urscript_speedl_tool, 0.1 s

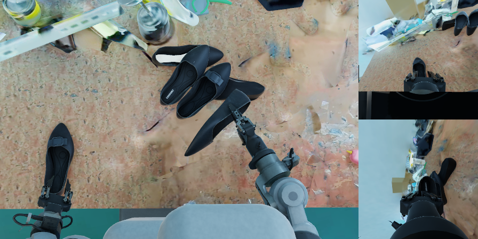R 152 1143 273, -40 35 85, 18 94 -30, 14. L -370 1269 73, -9 71 70, 93 32 -20, 44. Camera 1388, 0 98 20, 100 0 0

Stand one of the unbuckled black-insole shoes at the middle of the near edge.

speedl(in_tool([0.087, 0.107, -0.028, -0.25, 0.08, -0.63]), a=5) # right
rq_move(255) # right
speedl(in_tool([0.000, 0.000, 0.000, 0.00, 0.00, 0.00]), a=5) # left
rq_move(131) # left
